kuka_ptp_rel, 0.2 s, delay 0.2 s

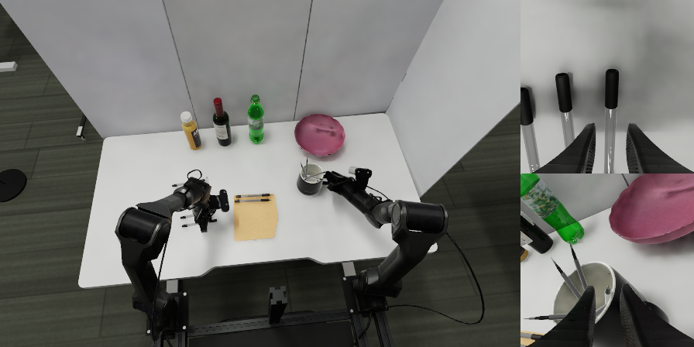R joints -10 101 -24 -45 -55 47, 367 -249 124, 84 44 -33, 21 -81 -55, 17. L joints -25 106 -56 7 46 54, 280 198 33, -3 9 -100, -99 -11 2, 21. Camera -133 16 1063, 49 -2 -87, -8 -100 -2

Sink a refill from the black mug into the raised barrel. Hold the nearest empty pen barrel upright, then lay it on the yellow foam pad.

R: PTP_REL {A1 0.92, A2 1.08, A3 -0.95, A4 1.09, A5 0.08, A6 -0.36}
R: GRIP(17.2)
L: PTP_REL {A1 -0.03, A2 0.99, A3 0.37, A4 0.20, A5 -1.31, A6 -0.29}
L: GRIP(21.5)
